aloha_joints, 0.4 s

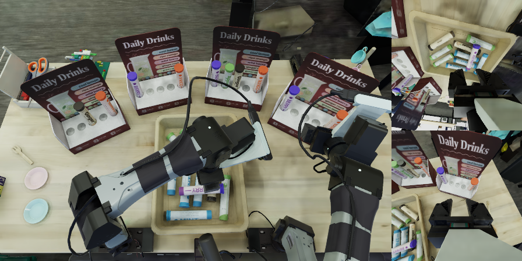R joints -25 54 49 -38 -7 -7, 290 -359 189, 71 -20 -68, -26 -96 1, 49. L joints -58 100 94 -84 -4 20, 179 -14 160, 7 4 -100, -98 -20 -7, 45. Camera -13 3 844, 43 1 -90, 0 -100 -2
[-1.020, 1.747, 1.647, -1.471, -0.075, 0.352, 0.48, -0.435, 0.951, 0.864, -0.660, -0.119, -0.123, 0.53]

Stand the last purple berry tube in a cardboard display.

[-1.091, 1.844, 1.708, -1.555, -0.062, 0.397, 0.47, -0.528, 0.917, 0.886, -0.768, -0.205, -0.219, 0.54]
